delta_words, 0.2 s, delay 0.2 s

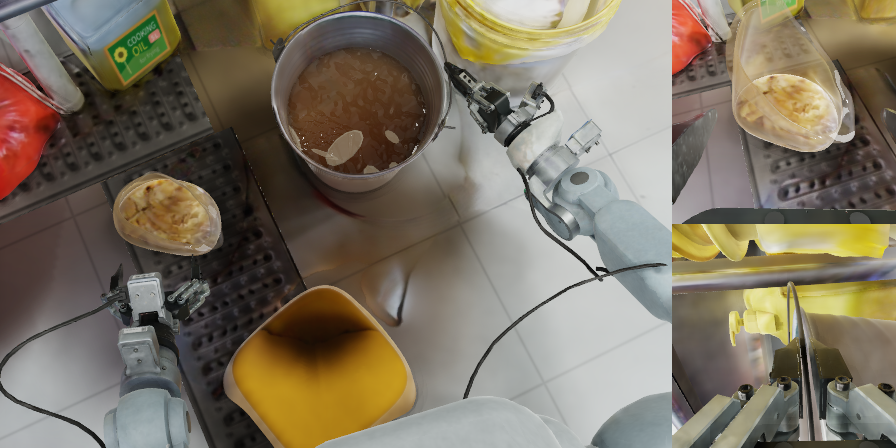R 177 1196 569, -64 9 76, 4 100 -9, 8. L -260 1192 264, -12 55 83, 99 1 14, 101. Camera 1437, 0 97 26, 100 0 0

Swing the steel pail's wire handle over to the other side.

R down 22 near 5 tipnear 10 cw 2 tipleft 10 close 2
